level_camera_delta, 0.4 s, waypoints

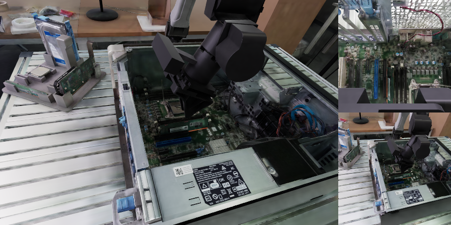R 81 308 313, -41 90 -13, -28 1 96, 23. Camera 398, 8 71 70, 99 -11 0

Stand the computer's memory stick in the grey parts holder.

R504516494500500500501
